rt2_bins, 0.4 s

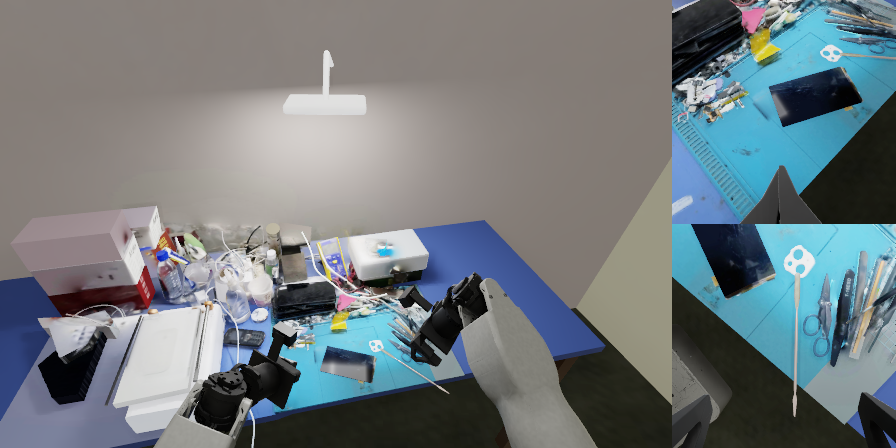R 607 -128 152, 20 28 -94, 80 -60 0, 89. L 545 162 149, 65 -40 -65, -52 -85 0, 0. Base. Camera 155 60 807, 81 2 -59, 2 -100 -1

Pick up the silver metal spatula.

0 135 119 89 117 133 127 189 143 119 107 130 131 123 255 128 128 128
